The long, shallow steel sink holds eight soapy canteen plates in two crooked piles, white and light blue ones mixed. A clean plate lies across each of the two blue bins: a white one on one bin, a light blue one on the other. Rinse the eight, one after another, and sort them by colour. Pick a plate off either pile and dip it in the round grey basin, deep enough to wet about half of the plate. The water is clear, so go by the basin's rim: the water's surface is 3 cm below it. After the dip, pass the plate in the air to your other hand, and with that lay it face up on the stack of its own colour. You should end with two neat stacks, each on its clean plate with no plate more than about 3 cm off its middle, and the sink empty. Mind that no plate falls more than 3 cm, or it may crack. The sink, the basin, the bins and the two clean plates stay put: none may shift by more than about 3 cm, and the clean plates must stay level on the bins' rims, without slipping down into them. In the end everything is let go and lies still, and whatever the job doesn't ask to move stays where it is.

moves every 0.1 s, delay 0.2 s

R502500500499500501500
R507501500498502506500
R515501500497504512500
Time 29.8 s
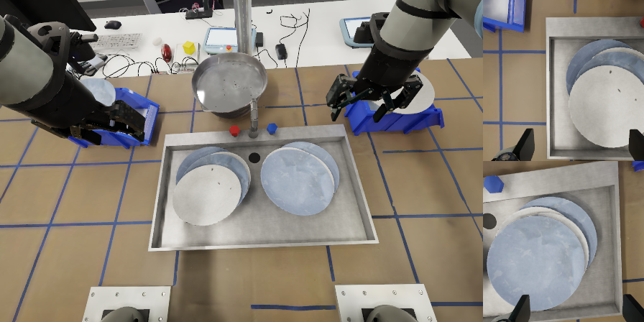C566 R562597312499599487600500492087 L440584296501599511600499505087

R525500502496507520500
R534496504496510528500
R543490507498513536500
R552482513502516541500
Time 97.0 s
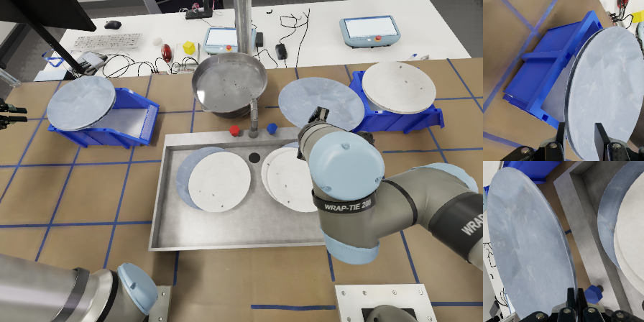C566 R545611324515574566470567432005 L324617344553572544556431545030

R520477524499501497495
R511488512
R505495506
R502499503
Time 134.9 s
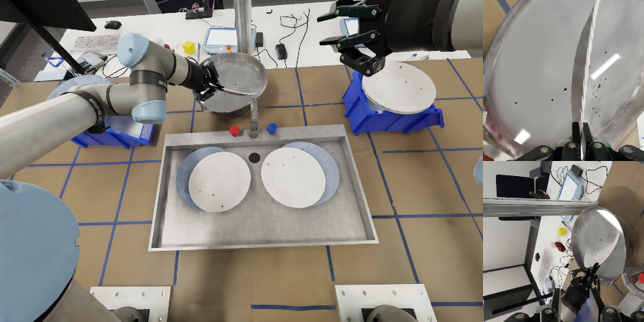C566 R535554330454554570528584454031 L479631377552577538532442575005

hold
L504491499501500498495
L513469494506500493495
L526436486512499485495
L540398471518500477495
L551367451523502471495
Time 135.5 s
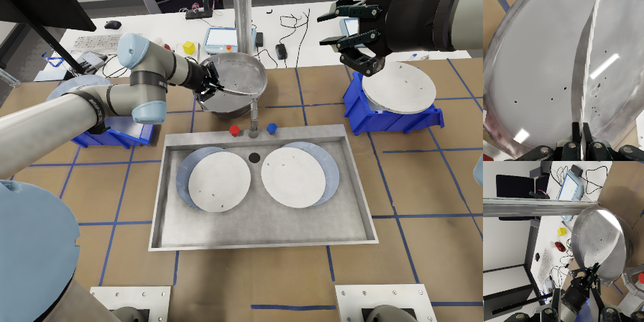C566 R535554330454554570528584454031 L481628377554574540530439574005

L542388455519503476495
L545377436521506473495
L532410449515505481495
L535401431517508479495
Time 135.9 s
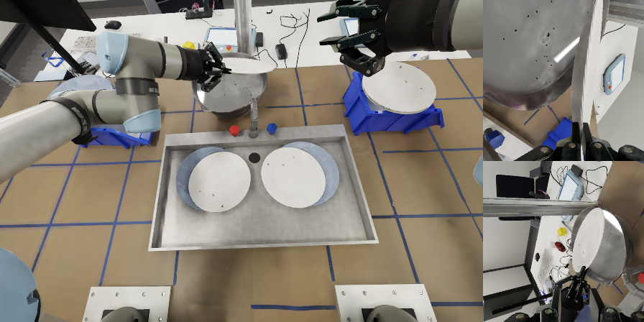C566 R535554330454554570528584454031 L491601367568554550516423562005

L535400418517510479495
L528420431514509483495
L525426427513510484495
L519444440510508488495
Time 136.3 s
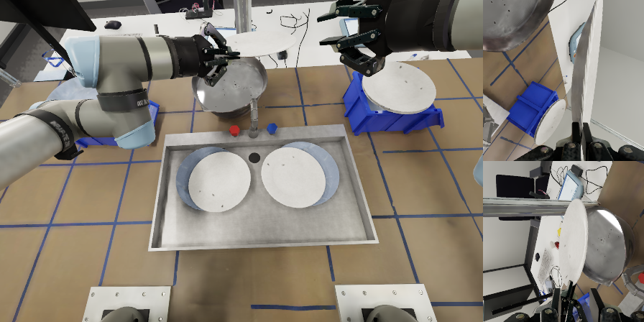C566 R535554330454554570528584454031 L500577352579534552505413550005

L513461456507506492495
L508476471505504495495
L505486484503502497495
L503493491
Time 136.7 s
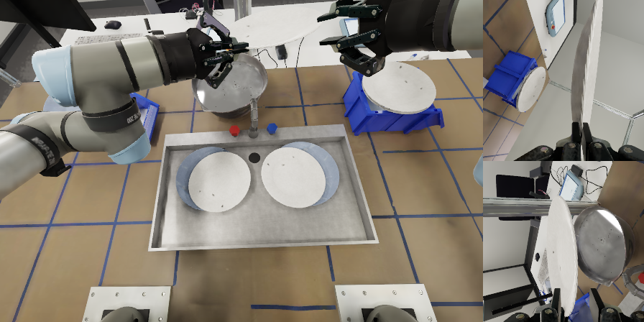C566 R535554330454554570528584454031 L504565339584522549499410543005

L502496495
L501497497
L500498498
hold
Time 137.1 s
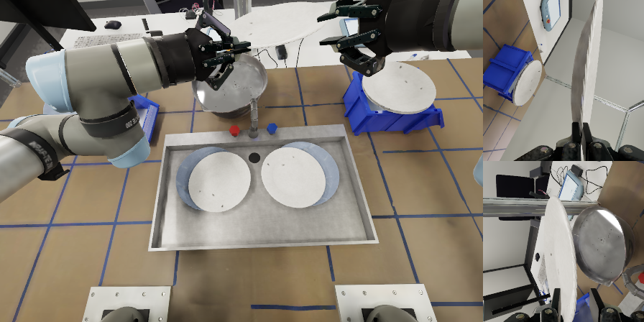C566 R535554330454554570528584454031 L505564337585520548498409541005

hold
hold
hold
hold
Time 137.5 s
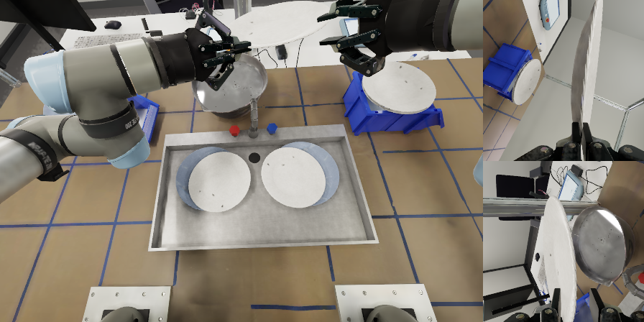C566 R535554330454554570528584454031 L505563336585520548498409541005

R498504504
R496507509500500499500
R494511513
R492513516
R491514517500499498500
R491514518
R491514517
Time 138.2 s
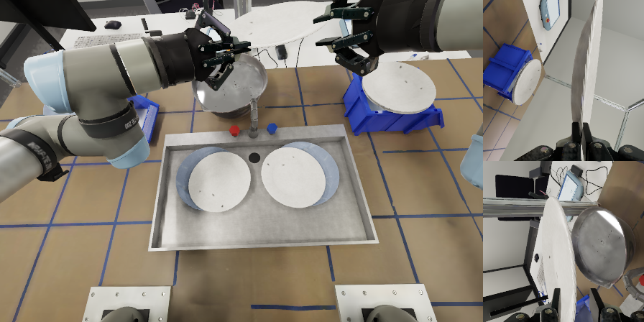C566 R534557333455554571529584454031 L505563336585520548498409541005

R493510513
R494508511
R495507509
R495505507500500500469
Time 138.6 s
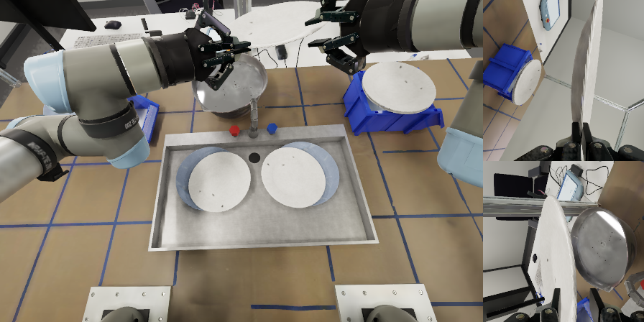C566 R532559337455555570530584454031 L505563336585520548498409541005

R496505506500500500469
R497503504500500500469
R498502503
R499502502500500500481
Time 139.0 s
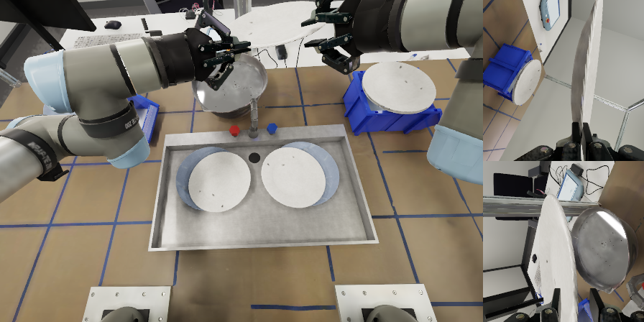C566 R531561338455555570530584454019 L505563336585520548498409541005

R499501501500500500494
R499501501500500500494
R499501501500500500494
R499499500 L501498500500501500526
R500497500 L501496500500501500526
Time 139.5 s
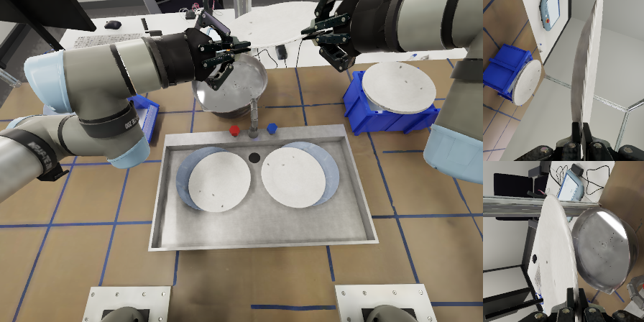C566 R531561339455555570530584454006 L504564337585520549498409541005

R500497500 L501496500500501500526
R500498499 L501497500500500500526
R503494501 L497493499500500500521
R505491503 L494489497500500500506
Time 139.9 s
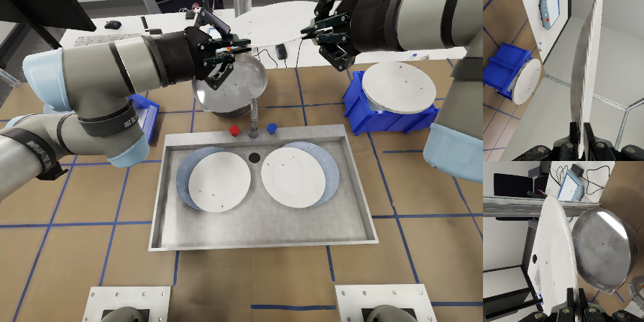C566 R531561339455555570530584454006 L505563337585520548498409541024

R508487504 L492485496
R511485505 L490482495
R512484506 L489480494
R511484505 L489481494
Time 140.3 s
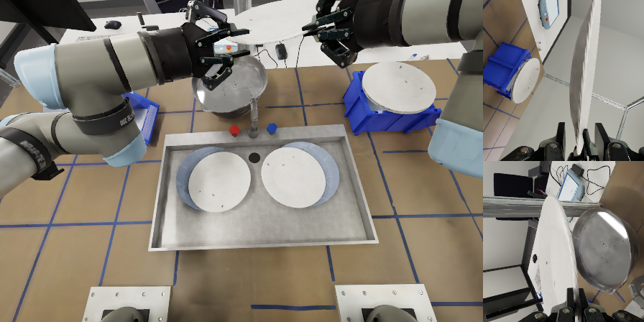C566 R532559339455555570530583454006 L504560336586520548498409541030

R509487504 L492485496
R506491502 L494490497
R504494501 L497494499
R502496500 L498497499
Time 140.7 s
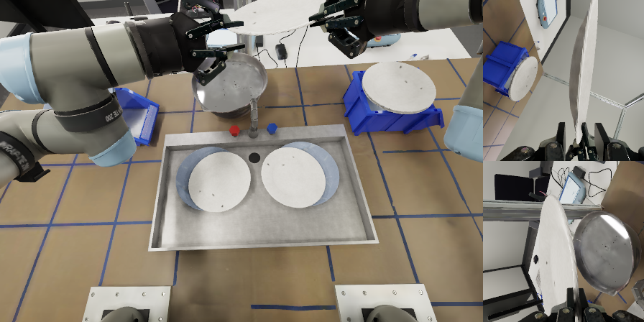C566 R534556341455555570530583454006 L501556335586520548498409541030

R502497500
R501498499
R501498499
hold
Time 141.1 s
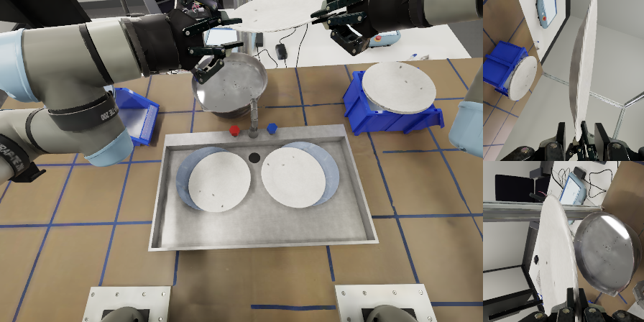C566 R534555341455555570530583454006 L501555334586520548498409541030

hold
hold
hold
hold
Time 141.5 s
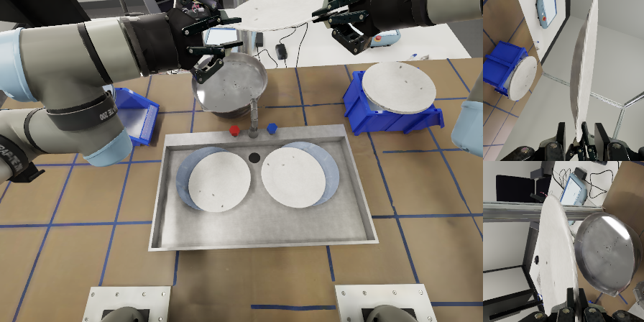C566 R535555341455555570530584454006 L501555334585520548498409541030

hold
R502503502
R506508506499499498494
R514516511498497497494
R524527518496495495494
R535537525494493494494
R546546531493492494494
R557555534492490494494
R568561536492488495494
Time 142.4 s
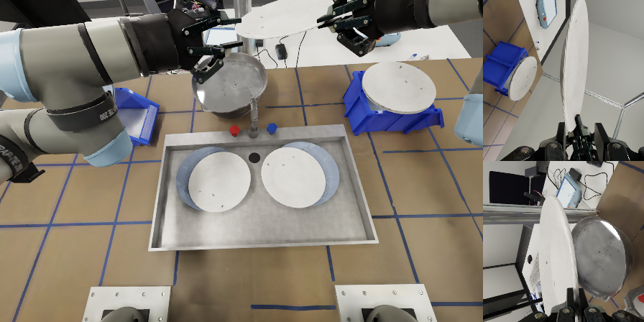C566 R541561345454559566536581453006 L501555334585520548498409541030

R577566536492487497494
R586569535493486499494
R594569532494486502494
R601569528496487504494
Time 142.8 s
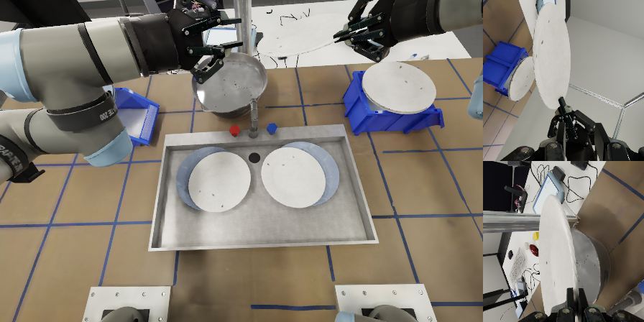C566 R557576354451566557544575451006 L501555334585520548498409541030

R607567524499488507494
R612563519502490509494
R587547513502493508494
R589544510505494509494
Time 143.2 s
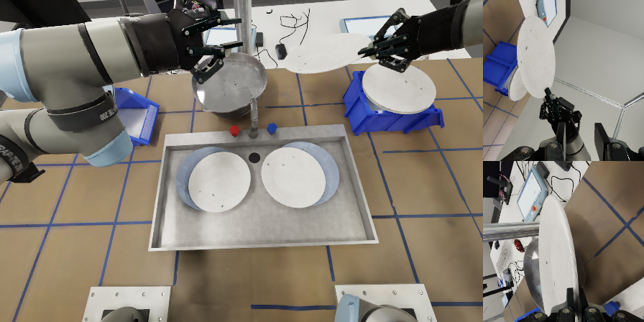C566 R581593361443566549547575454006 L501555334585520548498409541030

R591542507507496510494
R599542504509497511494
R606542501511499512494
R607540498513502512494
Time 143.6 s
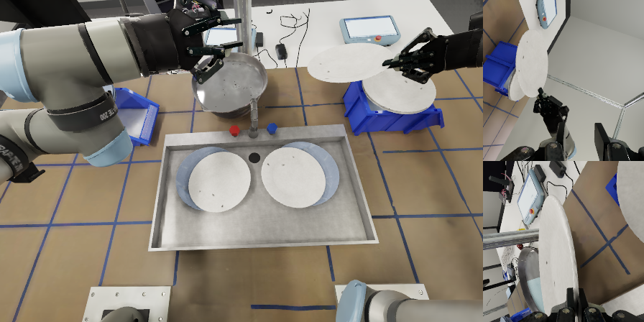C566 R603604363435559549543581459006 L501555334585520548498409541030

R604537495514504512494
R598533492514505510494
R589529491513506509494
R577524490512506507494
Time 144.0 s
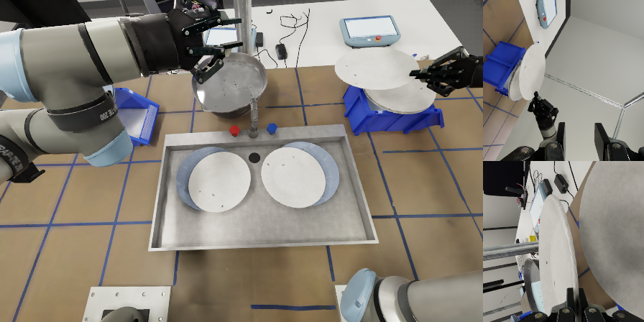C566 R628613362431547555534588468006 L501555334585520548498409541030

R562519491510506506494
R546514493507504504494
R530509496504503502494
R517506498502502501494
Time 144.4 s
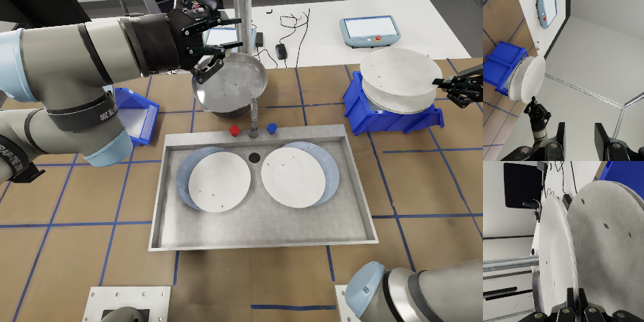C566 R645618360431537562527593475006 L501555334585520548498409541030

R509504499
R505502500
R502502500
R501502500
